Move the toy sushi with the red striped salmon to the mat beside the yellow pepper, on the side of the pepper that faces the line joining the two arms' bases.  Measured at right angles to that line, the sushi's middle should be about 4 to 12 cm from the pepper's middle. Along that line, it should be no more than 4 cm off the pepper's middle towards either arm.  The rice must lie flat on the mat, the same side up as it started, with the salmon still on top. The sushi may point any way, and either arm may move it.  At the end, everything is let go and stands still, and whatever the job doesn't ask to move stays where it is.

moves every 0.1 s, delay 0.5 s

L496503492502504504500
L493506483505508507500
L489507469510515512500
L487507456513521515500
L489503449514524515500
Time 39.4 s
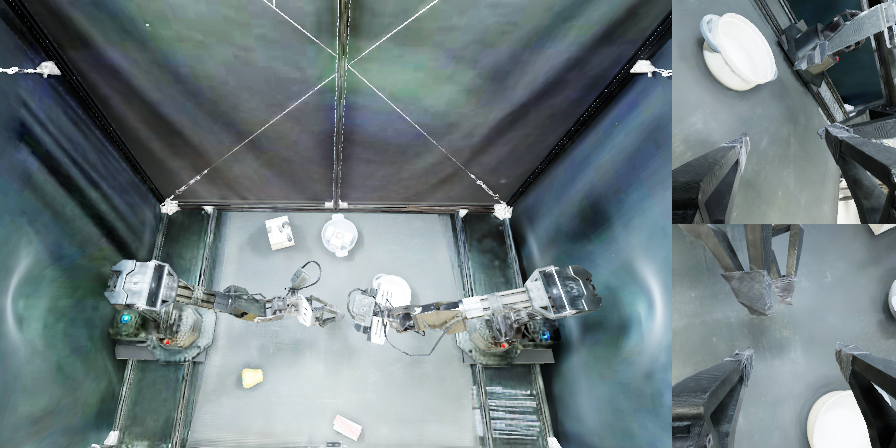C565 R519767312437573526522485596061 L510771311594534510534422448061

L492500449514525514500
L496498448514526512489
L498497449515526511489
L500497449515526511494
L501500449515526511500
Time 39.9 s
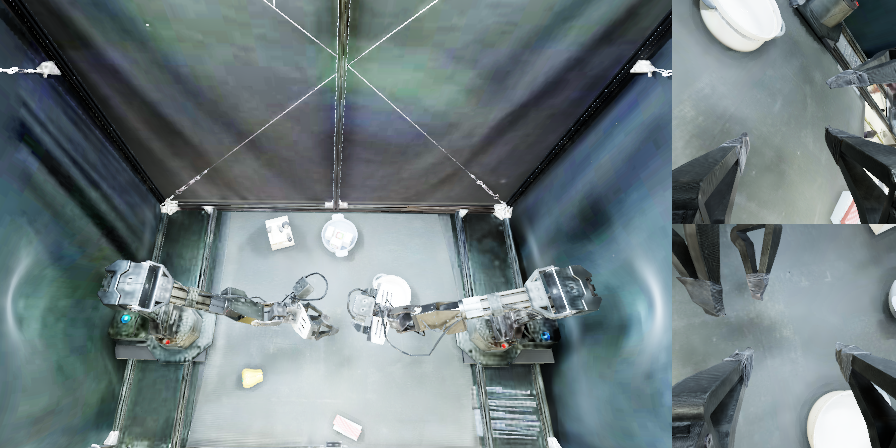C565 R519767312437573526522485596061 L504778298585553497536438431061

L503500450515527511500
L504501450515527511500
L505501450515526510500
L507501450515526509500
L509503451516526509500
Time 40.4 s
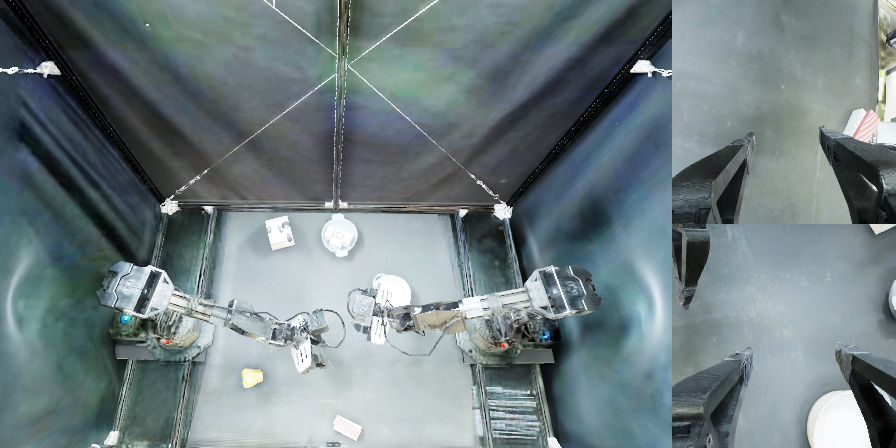C565 R519768312437573526522485596061 L501781278567572481515462409051

L511505451516526509500
L512507457514523508500
L513507463512519506500
L513505474509514504500
L512502480507510503500
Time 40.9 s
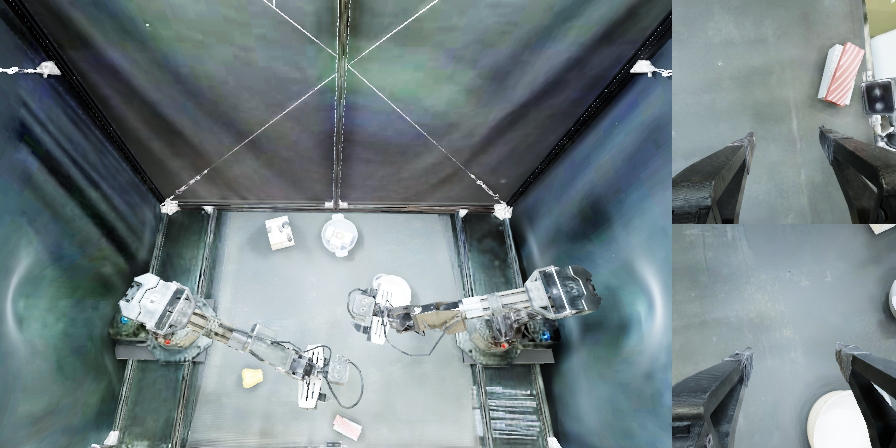C565 R519768312437573526522485596061 L503785258542588479481486403051

L509495487503506500500
L507491492500503499500
L505488492
L504487494
L504488494499500497500
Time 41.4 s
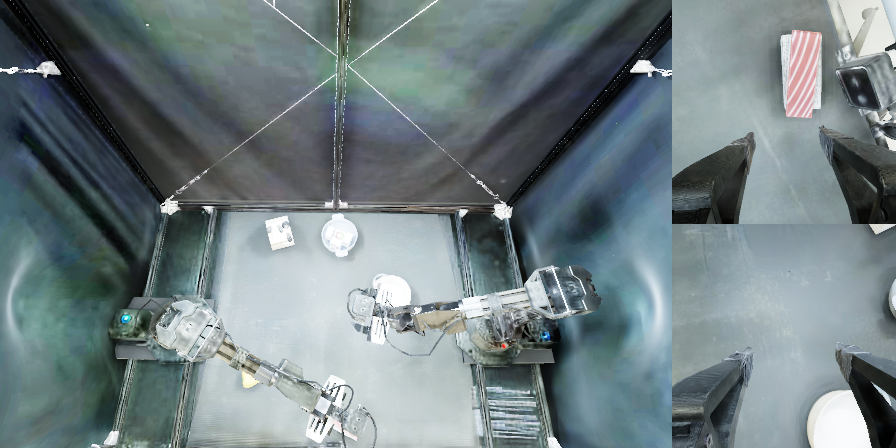C565 R519768312437573526522485596061 L506793246525596487456499410051

L504489495499500497500
L504489495
L502491496
L501493497
L500494498
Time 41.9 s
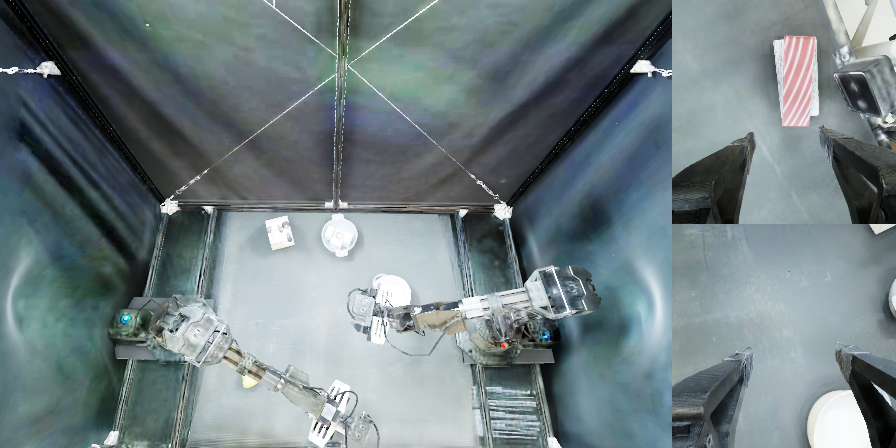C565 R519768312437573526522485596061 L507794245523597488454500411051

L501494499
L501496500
L501497500
hold
hold
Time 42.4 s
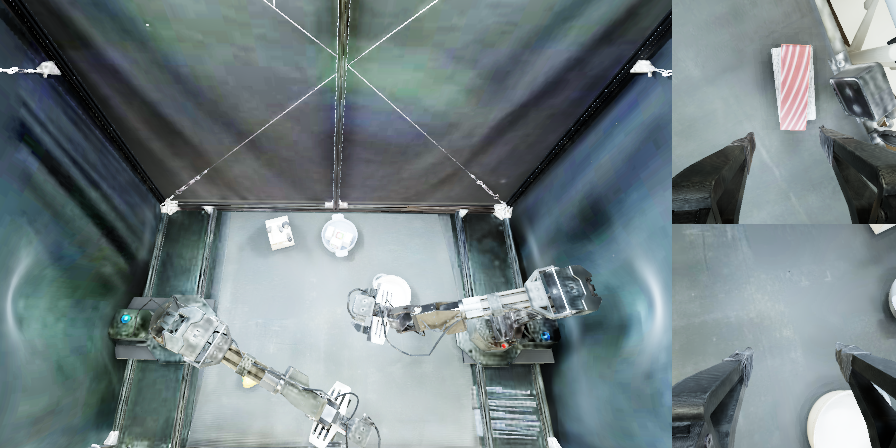C565 R519768312437573526522485596061 L508792244525596487454500411051

hold
L501509495500499500500
L502519490500497500500
L504528488
L505535490501499502500
L505534493
L505528497
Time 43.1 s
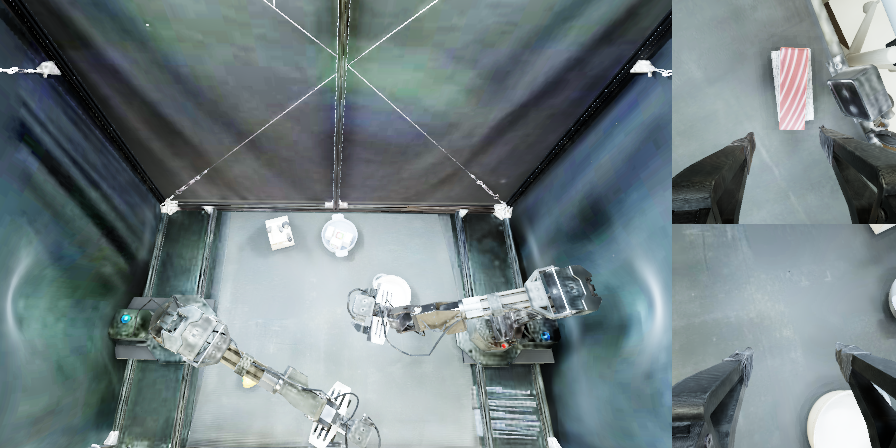C565 R519768312437573526522485596061 L508791243526596487455500411051

L503521498
L501517499
L500513501
L499511500
L499511502
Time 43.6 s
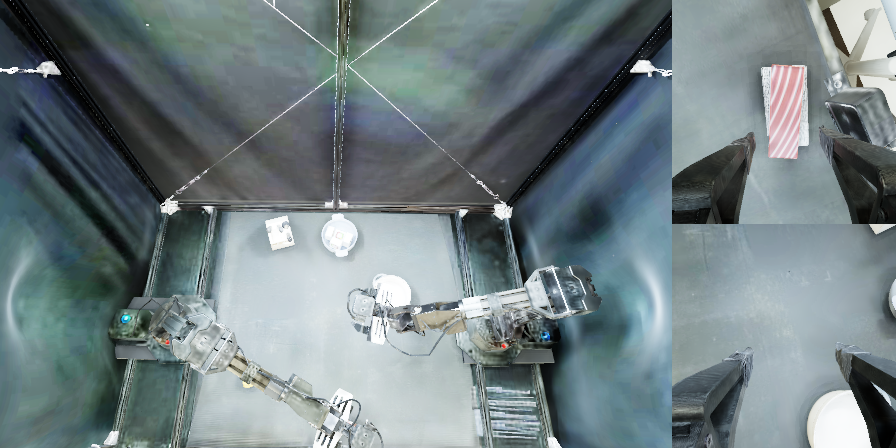C565 R519768312437573526522485596061 L511799239527596487457500410051

L498511501
L499511502
L498509501500499501468
L500504501500499500468
L499503501500500500480
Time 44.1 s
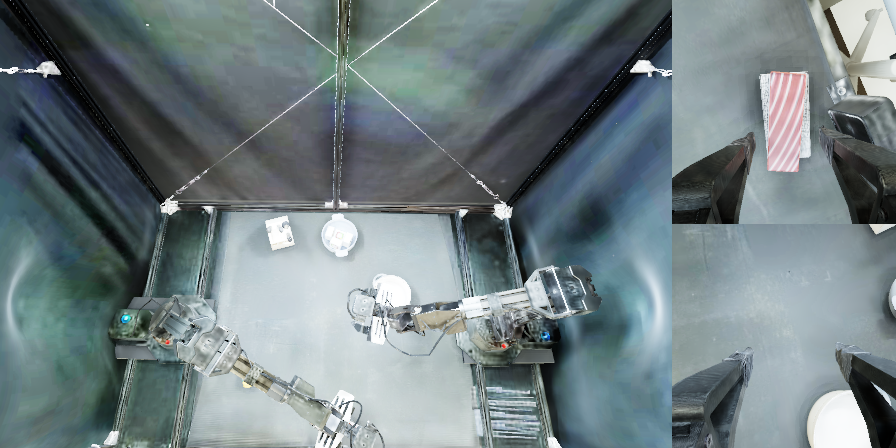C565 R519768312437573526522485596061 L511801239527595487457500410051

L498503501501500501483
L498502501500500501483
L498502502500500501483
L498503501
L498502501
